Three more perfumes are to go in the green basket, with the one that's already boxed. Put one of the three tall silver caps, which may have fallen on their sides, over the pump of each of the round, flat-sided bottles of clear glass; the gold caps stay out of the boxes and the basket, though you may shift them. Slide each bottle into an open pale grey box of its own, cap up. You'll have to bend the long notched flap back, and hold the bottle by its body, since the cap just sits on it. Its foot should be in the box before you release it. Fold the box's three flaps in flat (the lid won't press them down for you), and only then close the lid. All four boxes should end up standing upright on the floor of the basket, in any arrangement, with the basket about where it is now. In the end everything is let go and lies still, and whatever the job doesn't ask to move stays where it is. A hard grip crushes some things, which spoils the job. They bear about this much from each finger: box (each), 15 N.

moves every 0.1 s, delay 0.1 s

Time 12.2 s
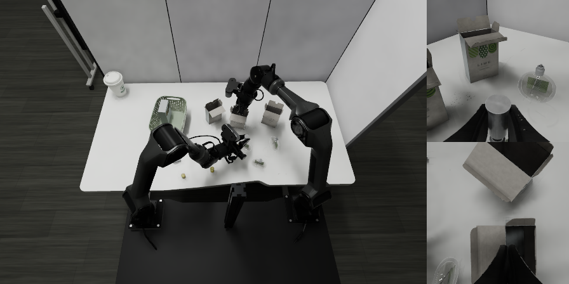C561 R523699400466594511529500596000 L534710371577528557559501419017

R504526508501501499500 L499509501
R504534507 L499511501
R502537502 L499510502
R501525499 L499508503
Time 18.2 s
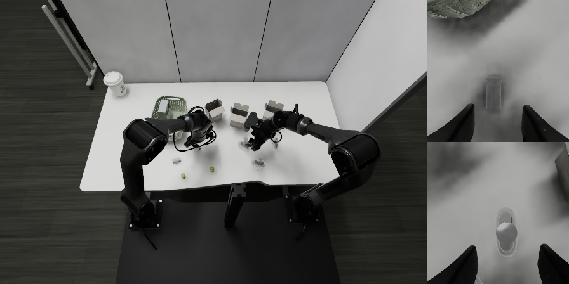C561 R537708367460589523547499588052 L481722371488598516574498567040

L496499498
L496499499
L497499499
L498500499
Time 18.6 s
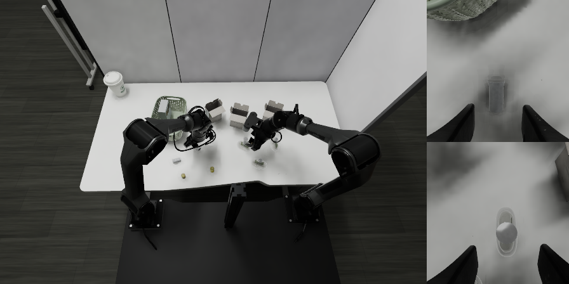C561 R537708367460589523547499588052 L480721371487598516574499567040

hold
hold
hold
hold
R496514502500499500491 L499513501500500500491
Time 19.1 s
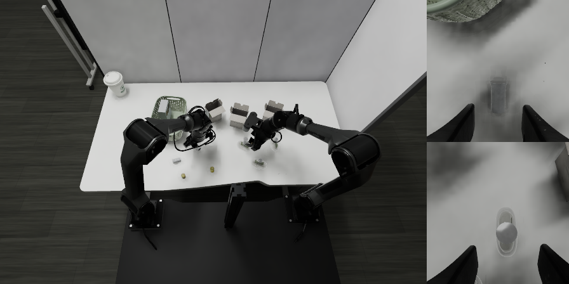C561 R537708367460589523547499588052 L479721371486598515573500568040

R493529504500498500491 L498526502500500500491
R493532504499498500494 L498529502500500499494
R493534504 L498529503
R491533504 L498527504
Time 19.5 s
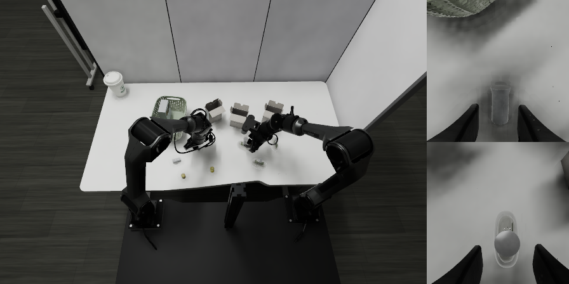C561 R535715368459588522546499589043 L479728371485598515574501568033

R490532505 L498519503
R489530505 L499511501
R493521503 L500504500
R497512501
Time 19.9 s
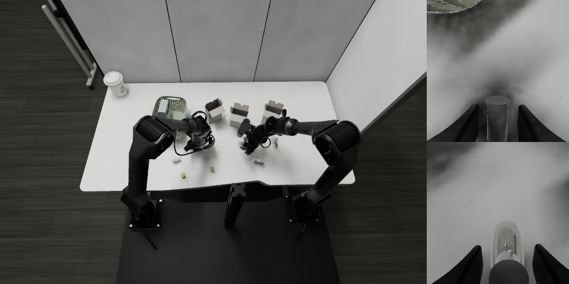C561 R532723369459588522546499589043 L478733372486598515574501568033

R499506501
R500505500
R500505500 L499501499500500500477
R500505499 L500500500500500500477
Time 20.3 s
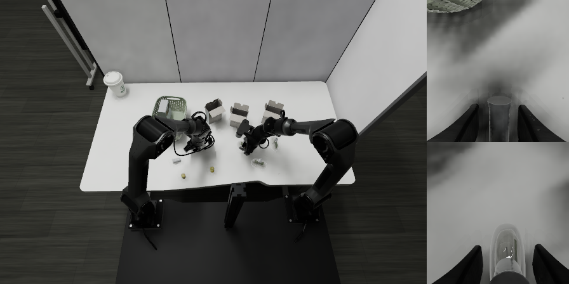C561 R531725370459588522546499589043 L478734372486598515574501568028

R500503500 L500500500500500500487
L500500500500500500494
L500500500500500500494
L500500500500500500494
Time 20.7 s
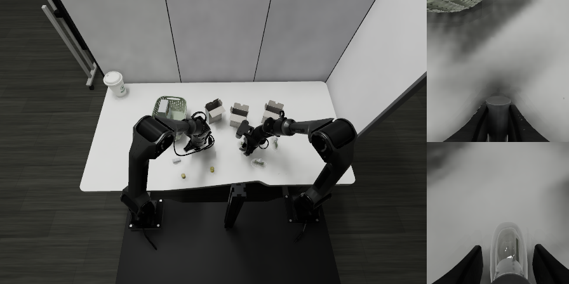C561 R532726369459589521546500589043 L478734372486598515574501568017

R499500501500499500478 L501493493500502500504
R500500500500499500478 L501486486500504500500
R500489502500499500488 L502487473500507500500
R501478503500499500493 L504490463500511500500
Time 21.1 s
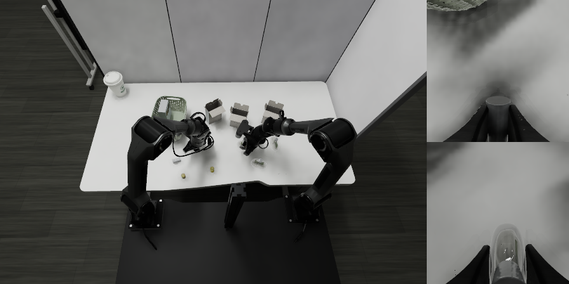C561 R531726370459589522545499589028 L477732370486598515574500567017

R501470505500499500493 L504495458500512500500
R500460508501498501493 L504497457500512499500
R500455511501498501490 L505497458501512499500
R500455512501498501490 L506497461501511499500
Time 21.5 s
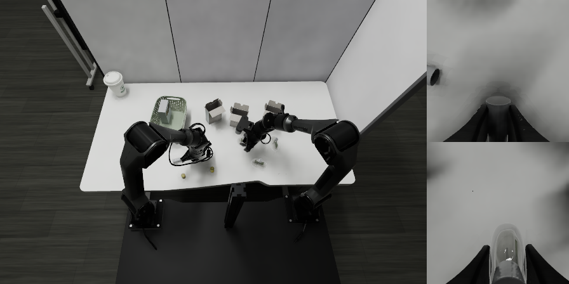C561 R531718372459589520543499590028 L477731356487598515582502557017

R500454512501497501490 L505499467501509499500
R501453513 L504500472501508499500
R501455512500497500490 L504500478501507498500
R501456517501497500490 L504503486501505498500
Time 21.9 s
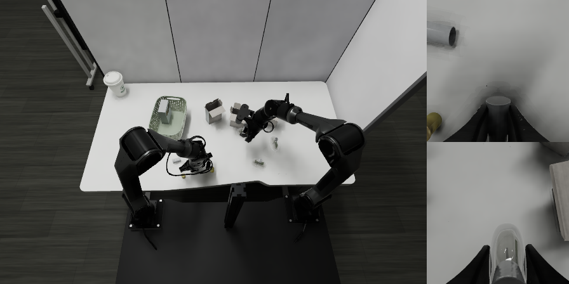C561 R530706376458589518539500592028 L478732345488598516587502549017

R500458521501497500490 L504506493501502498500
R500463522 L504507497
R499477528500498500490 L503505498
R499487534499497500490 L502503498
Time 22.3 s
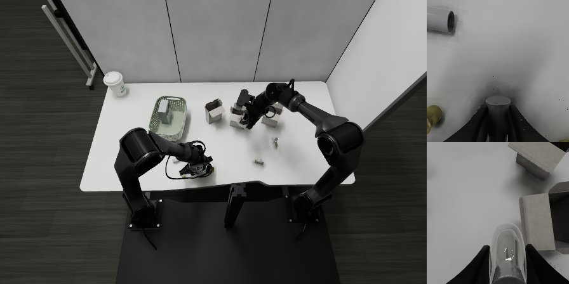C561 R528693383457588518535498594028 L479733343491598518588500547017

R499494535499497500490 L501501498
R498499537500496500490 L501501498
R496503538500496500490 L501501498
R495504535500496501490 L501501498
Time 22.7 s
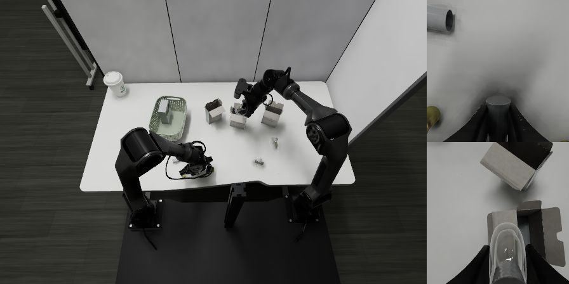C561 R527693396457589516532498595028 L479734343491598518588500547017

R497501522 L501501498500501501518
R499497509 L500500499500501501518
R500494501 L500500499500501500512
R500492499
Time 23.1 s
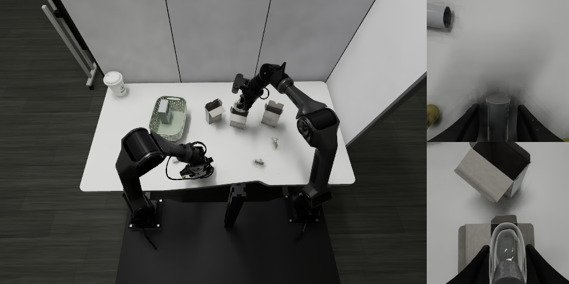C561 R526696404457589515529498596028 L479734342491598518589500546032

R500493499
R501493500
R501495500
R501495500
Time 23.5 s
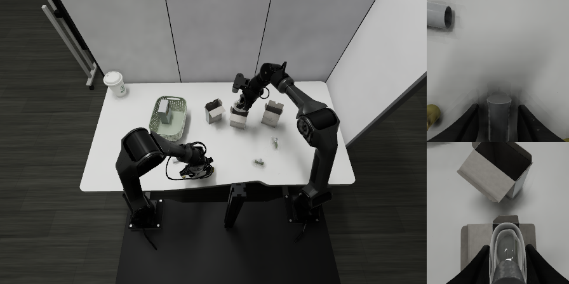C561 R526695403456589514529499596028 L479734342490598518589500546033

R500496500 L500489501498500499500
R500496500 L500481501496500498500
R500497500 L499476501495499498500
L499476502496498498500
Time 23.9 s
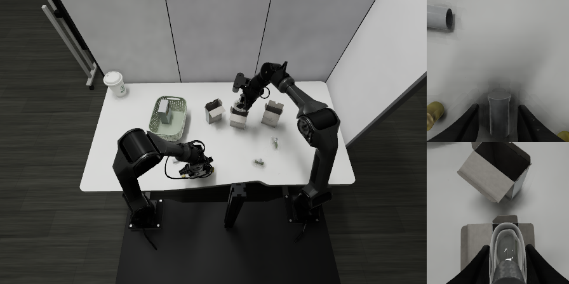C561 R526694403456589515529499596028 L479731342492598516590500544033

L500483502497498498500
L500487503491499495500
L500490503485499492500
L501490503480499489500
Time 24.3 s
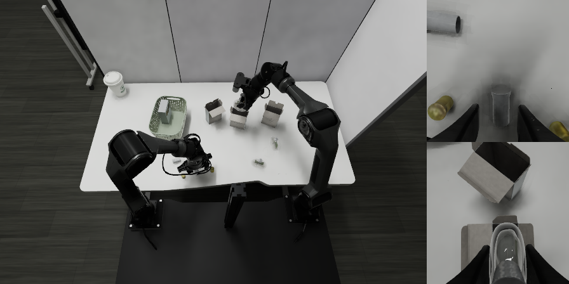C561 R526694403456589515529499596028 L478727342494599509589501545033

L502489502479499488500
L502489501478500488509
L502491500477500488509
L502491499477500488505
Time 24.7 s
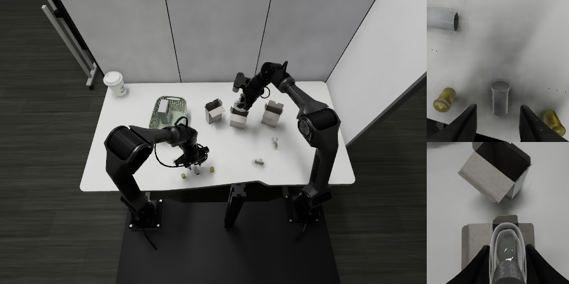C561 R526694403456589515529499596028 L478724344506599487589500546038

L502491500477500488500
L502493500484500491500
L502495499491500495500
L502496500497500497500
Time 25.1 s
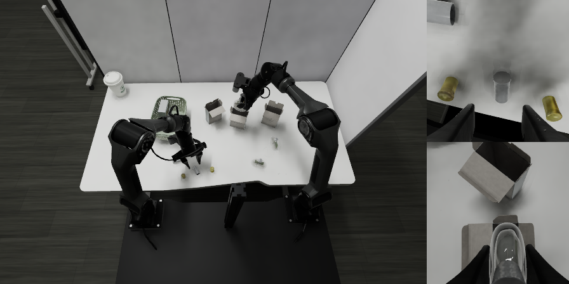C561 R526694403456589514529499596028 L477722344516593467589501546040

L503497500
L503497501
L503498501
L502498501
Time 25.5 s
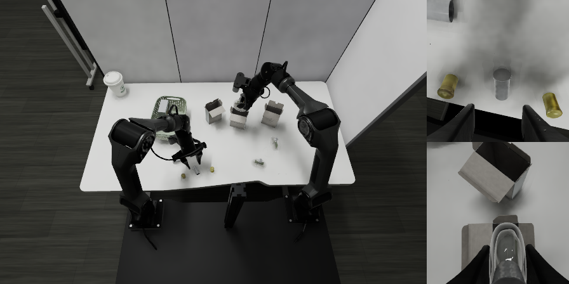C561 R526694403456589515529499596028 L478722343517592466589500546040

hold
hold
hold
hold
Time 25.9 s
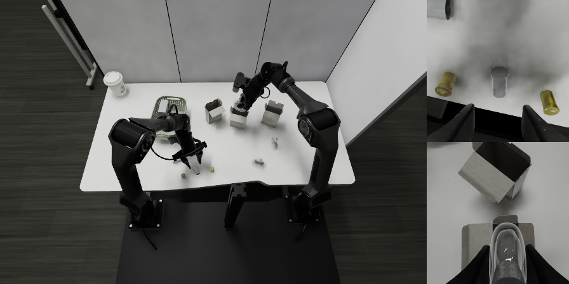C561 R526694403456589515529499596028 L478721343518592465589500546040

R499508499 L501515498500499500491
R498515498499500499490 L503530496500498500491
R498515498 L503528497500498500494
R498517500 L503526495
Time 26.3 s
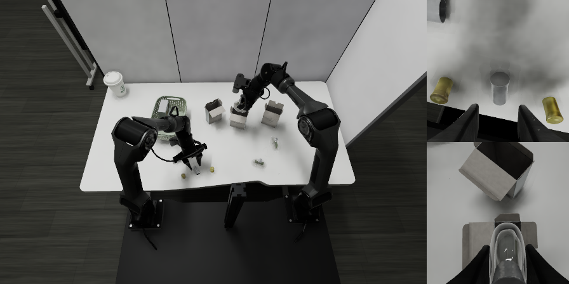C561 R526695403456589514529500596028 L479726343519592464588500547033

R499520502 L504523493
R499525502 L503518493
R499527502 L501511495
R498523501 L500505497
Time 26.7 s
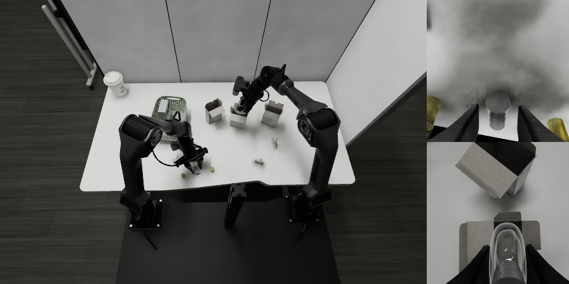C561 R526699403456589514529499596028 L480732342519591465588500548033

R498516501 L500502498
R499511501 L500502497
R499509501 L500502497
R499509501500501500514 L500502498501500500477
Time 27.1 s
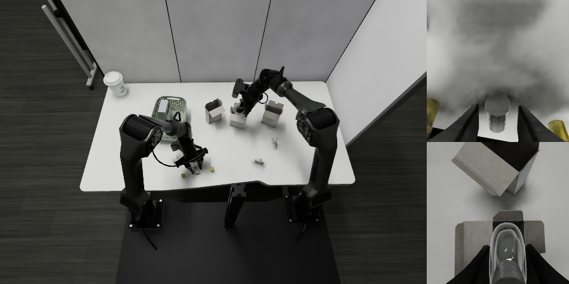C561 R526701403456589514529499596028 L480733342519592465588500548033

R499509501500501499508 L500501499501500500477
R499508500 L500500500501500500488
R500507499 L500500500501500500494
R501507498 L500500500501500500494
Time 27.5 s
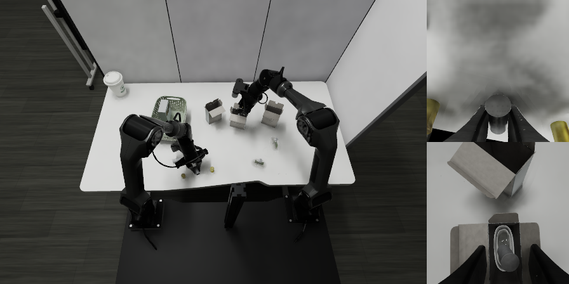C561 R526702403456588515530498595036 L480733341519592465588500548017

R501506498 L500500501501500500494
R501503499 L500500500500500500504
L504489501505503498500
L508478502509505495500
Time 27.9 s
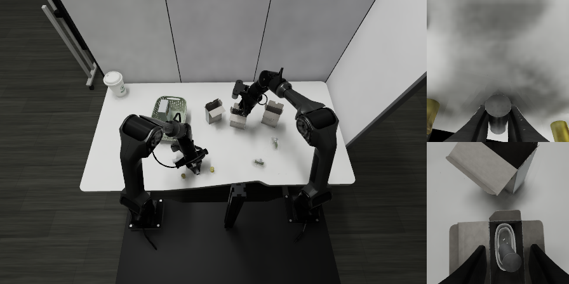C561 R526704403457589515530499595036 L480733341519592466588499548017

R501493499 L513474503515508492500
R502485499 L515476504518510491500
R512485495500499501493 L518479504520511490500
R522486492500499501493 L519480504520511490500
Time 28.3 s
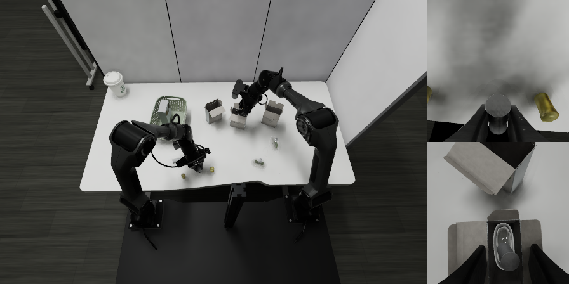C561 R527703403457589515530498595035 L483726341524595478591486539017

R534490488500499501487 L519480504519511490500
R542492486500499501490 L517481504518510491500
R538493487500499501495 L514484504515508492500
R523493492 L516483505516509492500
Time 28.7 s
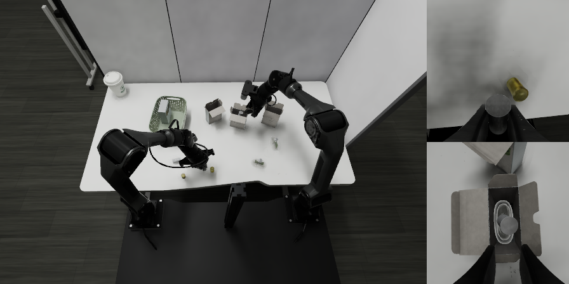C561 R537702400458589515530499595021 L489721342531595495593470523017

R510492495 L519481505518510491500
R503493497 L523479505521511491500
R501493497 L525478506522512490500
R501493497 L528479506522512491500
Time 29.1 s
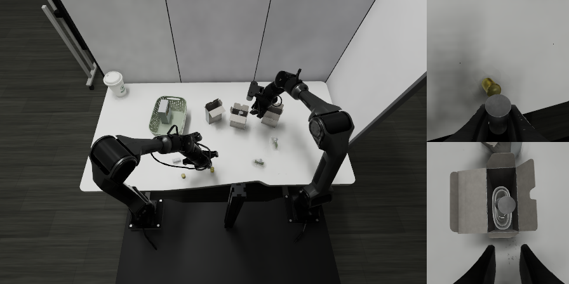C561 R541701399458589515529498596021 L495716342540591509591460505017

R501493497 L530480506522513491500
R501494497 L533482506522513493500
R501497498 L535484507522513493500
L538487507522513495500
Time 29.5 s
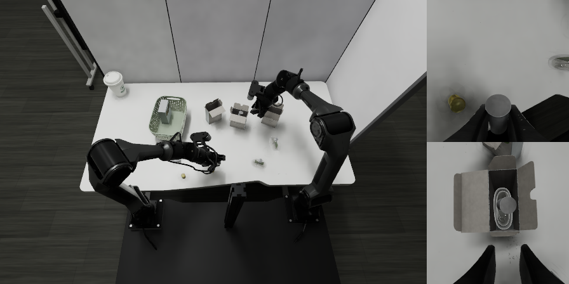C561 R541700399457589515529498596021 L504711343550584523587454481017

L540490508523513496500
L543493508523512497500
L544493509524512497500
L545493508525511497500
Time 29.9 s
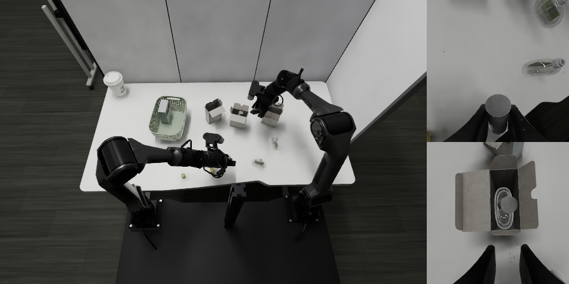C561 R541700399456589515529499596021 L516710344556576534581459458017

L545493508525510497500
L546492508526509498500
L545492509526508499500
L532492507518504499500
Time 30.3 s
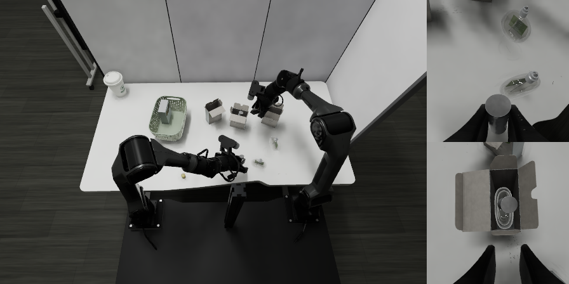C561 R541700399456589514529499596021 L529710346562565545574473438017

L528493507516503498500
L527493506515502498500
L528494506516502498500
L521493505512501499500
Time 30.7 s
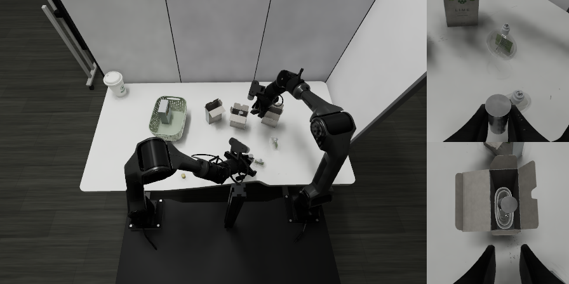C561 R541700399456589514529499596021 L538710347564556553571485431017

L518493505510500498500
L517493505509500498500
L517494504509500498500
L516494504508501499500
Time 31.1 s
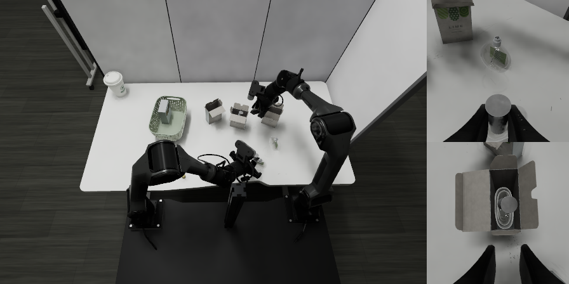C561 R541700399456589514529499596021 L543709348564550558570493429017

L514494504507500499500
L514494504507500498500
L514494503507500498500
L512494503506500498500
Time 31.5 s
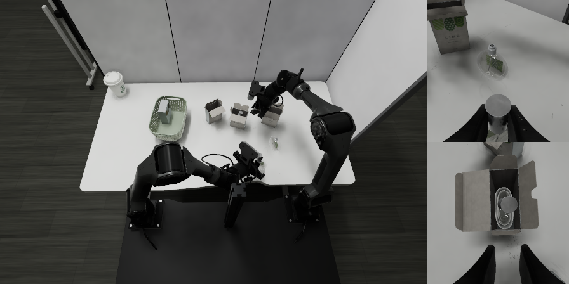C561 R541700399456589514529499596021 L546709348564546561569498428017

L509494503504500498500
L507494503
L505495503
L505495502
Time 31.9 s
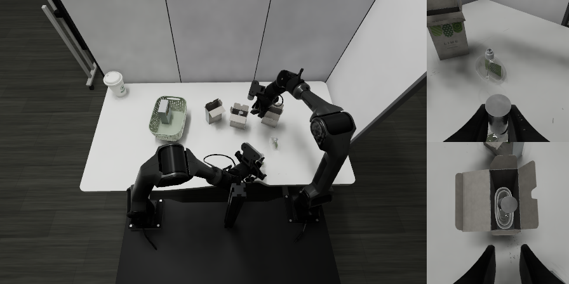C561 R541700399456589514529499596021 L547709348565544562569501428017

L505495502
L504496502
L503497501
hold
